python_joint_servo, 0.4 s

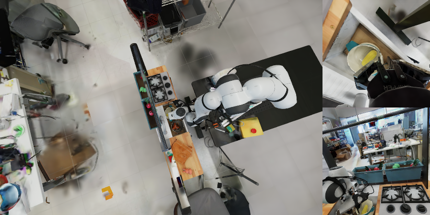R joints -4 64 0 -107 -1 170 -45, 540 -30 73, -3 0 -100, -68 73 2, 30. Camera 721 45 1360, -4 -15 -99, -96 27 0
arm.servo_j([-0.065, 1.110, 0.004, -1.874, -0.024, 2.967, -0.791])
arm.gripper.move(0.030)

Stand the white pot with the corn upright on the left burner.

arm.servo_j([-0.057, 1.128, -0.003, -1.859, -0.021, 2.997, -0.782])
